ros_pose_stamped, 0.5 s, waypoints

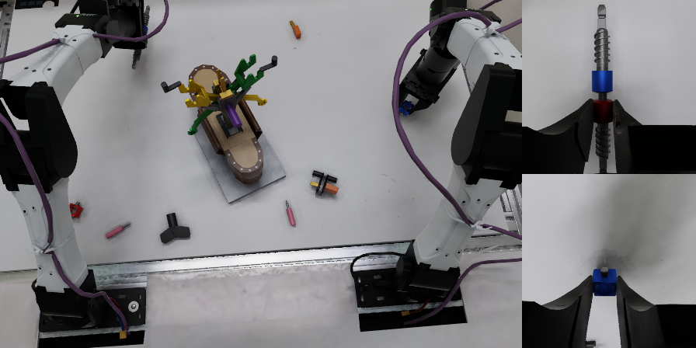R 384 -379 27, 9 -9 -99, -68 -74 0, 24. L 592 219 58, 70 -12 -71, -17 -99 0, 21. Camera -30 -28 804, 33 -1 -94, -7 -100 -1
right_pose: {position: {x: 0.3837, y: -0.3788, z: 0.0275}, orientation: {x: 0.930, y: -0.362, z: 0.059, w: 0.025}}
right_gripper: {position: 0.0239}
left_pose: {position: {x: 0.5918, y: 0.2194, z: 0.0577}, orientation: {x: 0.920, y: -0.077, z: 0.383, w: 0.031}}
left_gripper: {position: 0.0210}

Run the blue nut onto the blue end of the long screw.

right_pose: {position: {x: 0.3851, y: -0.3784, z: 0.0578}, orientation: {x: 0.929, y: -0.362, z: 0.071, w: 0.024}}
right_gripper: {position: 0.0000}
left_pose: {position: {x: 0.5917, y: 0.2194, z: 0.0575}, orientation: {x: 0.920, y: -0.077, z: 0.382, w: 0.031}}
left_gripper: {position: 0.0000}
